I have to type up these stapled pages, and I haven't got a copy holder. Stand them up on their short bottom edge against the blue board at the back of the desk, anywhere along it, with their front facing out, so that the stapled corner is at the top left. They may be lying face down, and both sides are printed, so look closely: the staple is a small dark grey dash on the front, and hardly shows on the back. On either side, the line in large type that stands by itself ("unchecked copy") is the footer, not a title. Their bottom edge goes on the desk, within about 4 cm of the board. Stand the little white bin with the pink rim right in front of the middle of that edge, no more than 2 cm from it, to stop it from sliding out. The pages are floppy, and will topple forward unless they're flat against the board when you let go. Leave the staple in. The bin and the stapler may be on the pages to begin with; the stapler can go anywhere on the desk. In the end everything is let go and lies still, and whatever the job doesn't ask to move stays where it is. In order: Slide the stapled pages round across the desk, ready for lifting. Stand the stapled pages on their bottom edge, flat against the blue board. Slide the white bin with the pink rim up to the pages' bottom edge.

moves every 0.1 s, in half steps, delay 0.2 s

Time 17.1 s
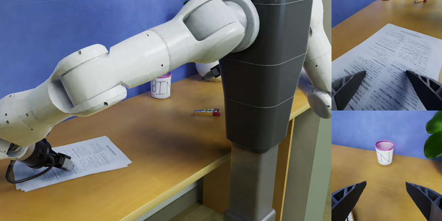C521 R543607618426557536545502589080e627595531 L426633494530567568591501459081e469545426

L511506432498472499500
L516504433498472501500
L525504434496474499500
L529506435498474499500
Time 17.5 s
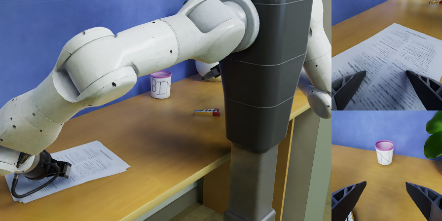C521 R543607618426557536545502589080e627595531 L427633482514567573598501481081e474536418

L534506440498472499500
L539506441498472499500
L547506447497474497500
L549506448497472497500
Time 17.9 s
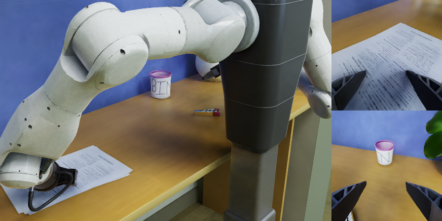C521 R543607618426557536545502589080e627595531 L431633471497567574600501503081e479525413

L555506453497472497500
L560506457497472497500e508456506
L564506462499474496500e504462507
L568506468499474496500
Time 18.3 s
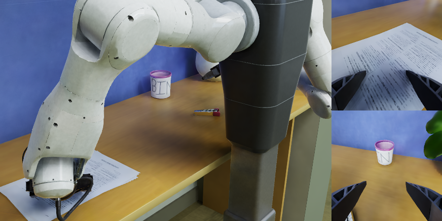C521 R543607618426557536545502589080e627595531 L439632462480567571597502525080e483516412

L569506473499472496500
L573506479498472494500
L575506484498472494500
L574506491499474496500
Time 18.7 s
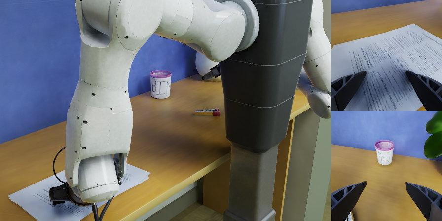C521 R543607618426557536545502589080e627595531 L450633456465567566589501546080e484511413

L576506496499474496500
L576506503501472496500
L576506511500472494500
L575506515500472494500
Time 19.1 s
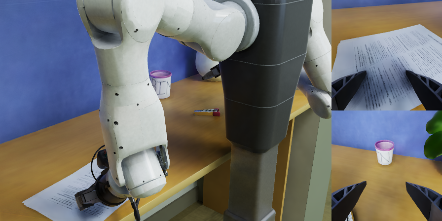C521 R543607618426557536545502589080e627595531 L463632454451567556577502564079e484511413

L573506522501474496500
L569506528501474496500e493554492
L562506532503476495500e492558494
L500500500500500500500
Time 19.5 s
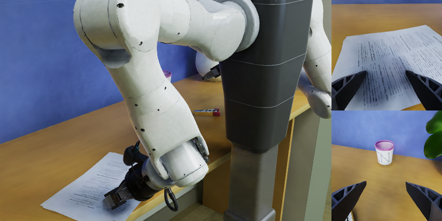C521 R543607618426557536545502589080e627595531 L473632456444568548566501575079e483516412

L500500500500500500500
L473496472491488513500
L493498498
L491498498
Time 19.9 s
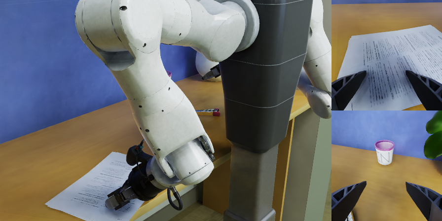C521 R543607618426557536545502589080e627595531 L473632455440567543561504579080e484516411

L491498498
L492498500
L492498500
L492492500
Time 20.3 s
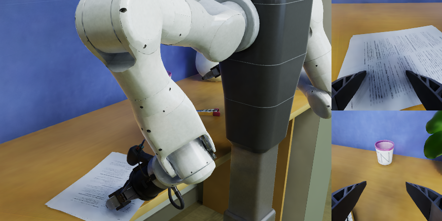C521 R543607618426557536545502589080e627595531 L474632454440567543560504580080e484517411

L492484500
L484486517505512496500
L477490534508522491500
L466494533504528499500
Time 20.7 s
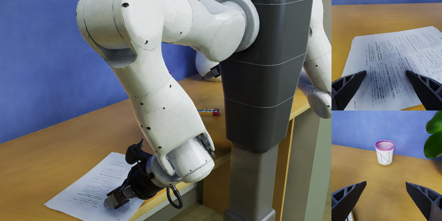C521 R543607618426557536545502589080e627595531 L473631455441568544562503579080e484515411

L468500532502532501500
L480506518501518502500e508500493
L487506504e506510492
L495506506
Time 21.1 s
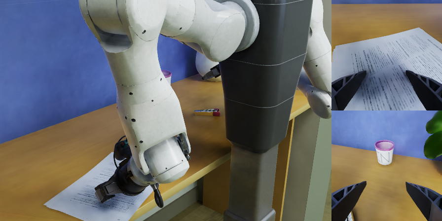C521 R543607618426557536545502589080e627595531 L468632460453569555576500565080e486510412

L497508505
L504504505502498501500
L509502504502494499500
L519502501500488500500
